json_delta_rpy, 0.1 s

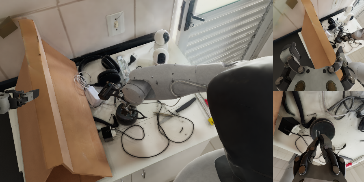R 466 126 72, 20 16 -97, 65 -76 1, 2. L 455 441 415, 73 -31 -61, -40 -92 -1, 121. Camera -1 261 956, 52 -20 -83, -36 -93 0

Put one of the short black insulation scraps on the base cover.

{"right": {"position": {"x": 0.2, "y": 2.0, "z": -1.7}, "rotation": {"roll": -0.1, "pitch": 0.0, "yaw": 0.2}, "grip": 0.00}}
